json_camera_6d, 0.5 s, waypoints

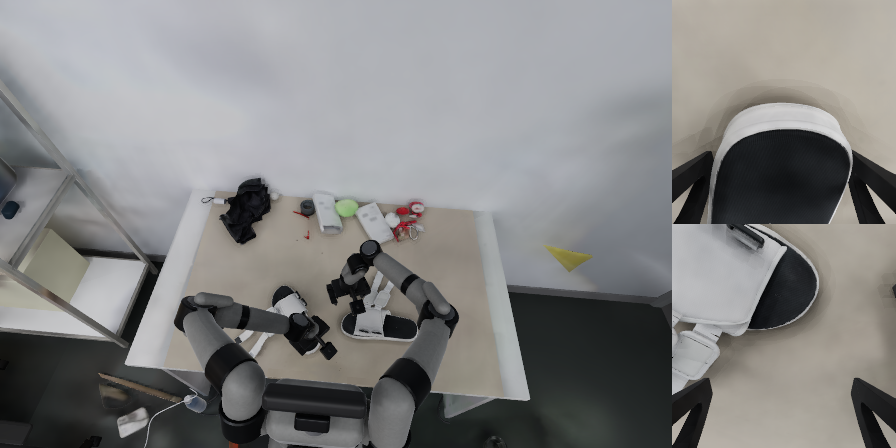R 42 257 1241, 1 67 74, -96 23 -19, 89. L -93 408 1258, -8 60 80, -69 54 -48, 83. Camera 1292, 3 -57 -82
{"right": {"position": [0.042, 0.257, 1.241], "rotation": [0.294, 0.706, -0.645, -0.956, 0.228, -0.187], "gripper": 0.089}, "left": {"position": [-0.093, 0.408, 1.258], "rotation": [0.717, 0.591, -0.370, -0.693, 0.543, -0.475], "gripper": 0.083}}

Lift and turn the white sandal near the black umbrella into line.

{"right": {"position": [-0.066, 0.255, 1.254], "rotation": [0.223, 0.710, -0.668, -0.975, 0.165, -0.150], "gripper": 0.090}, "left": {"position": [-0.047, 0.481, 1.212], "rotation": [0.578, 0.678, -0.453, -0.812, 0.426, -0.400], "gripper": 0.050}}
